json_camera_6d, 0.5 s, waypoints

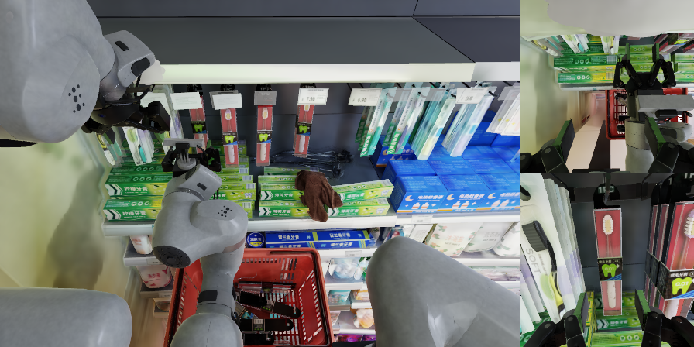R -168 -77 800, -3 -67 74, 100 0 3, 62. L -241 -71 596, -4 34 94, 100 -3 5, 88. Camera 733, 1 -73 -68
{"right": {"position": [-0.168, -0.077, 0.800], "rotation": [0.023, -0.742, -0.670, 0.999, 0.000, 0.035], "gripper": 0.062}, "left": {"position": [-0.241, -0.071, 0.596], "rotation": [-0.047, -0.940, 0.338, 0.998, -0.031, 0.051], "gripper": 0.088}}

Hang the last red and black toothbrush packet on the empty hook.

{"right": {"position": [-0.171, -0.126, 0.852], "rotation": [0.014, -0.734, -0.678, 1.000, -0.005, 0.026], "gripper": 0.061}, "left": {"position": [-0.241, -0.071, 0.596], "rotation": [-0.047, -0.940, 0.338, 0.998, -0.031, 0.051], "gripper": 0.088}}
